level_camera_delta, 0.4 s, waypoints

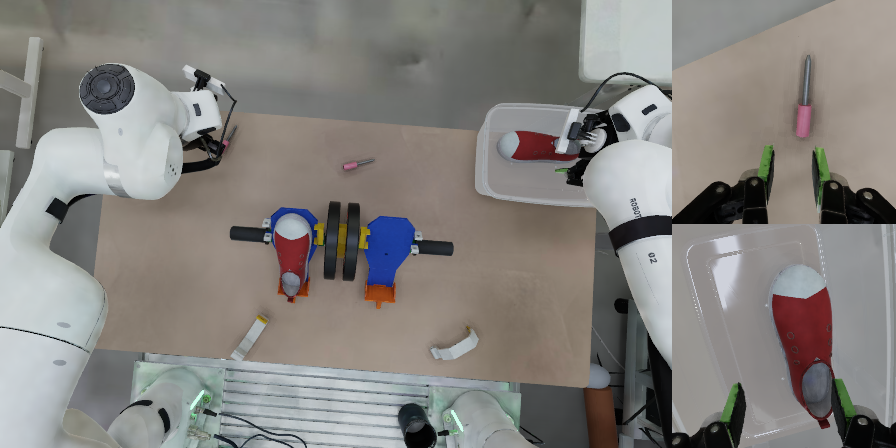R 479 693 180, -5 98 18, 20 -17 97, 67. L -289 755 217, 2 100 6, 89 1 -46, 30. Camera 819, 0 100 5, 100 0 0

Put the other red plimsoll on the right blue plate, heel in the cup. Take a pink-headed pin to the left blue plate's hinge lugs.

R544519526504487502499 L514507508500500498501
